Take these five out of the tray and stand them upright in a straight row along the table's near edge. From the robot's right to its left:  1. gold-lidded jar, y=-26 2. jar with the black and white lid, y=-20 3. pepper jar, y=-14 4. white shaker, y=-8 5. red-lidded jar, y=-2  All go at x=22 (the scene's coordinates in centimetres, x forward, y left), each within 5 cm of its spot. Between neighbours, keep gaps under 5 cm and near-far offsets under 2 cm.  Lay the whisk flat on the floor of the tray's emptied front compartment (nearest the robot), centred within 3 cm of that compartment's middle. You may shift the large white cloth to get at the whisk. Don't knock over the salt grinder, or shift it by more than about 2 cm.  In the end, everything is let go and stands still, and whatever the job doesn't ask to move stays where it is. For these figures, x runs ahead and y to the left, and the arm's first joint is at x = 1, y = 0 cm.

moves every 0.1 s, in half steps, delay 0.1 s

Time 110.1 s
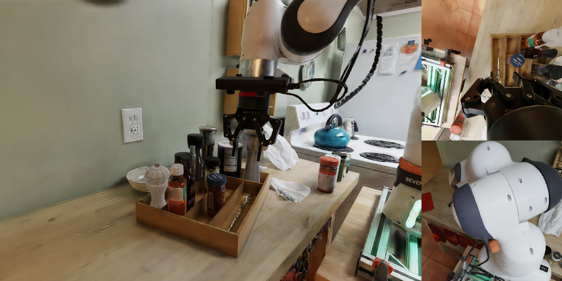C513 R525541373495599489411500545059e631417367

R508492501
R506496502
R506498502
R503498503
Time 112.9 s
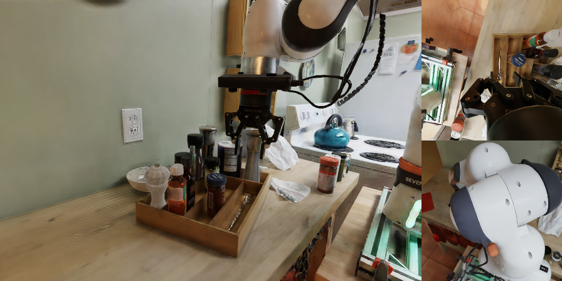C513 R526540373495599490410500544059e632417365

hold
hold
hold
hold
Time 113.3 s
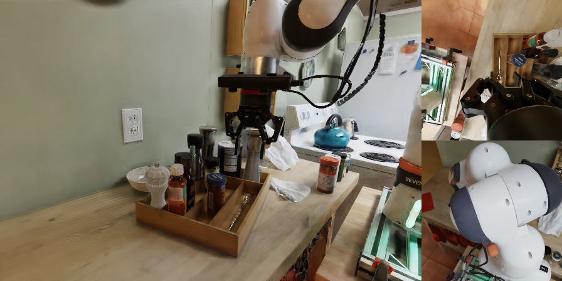C513 R526540373495599490410500544059e632417365

done
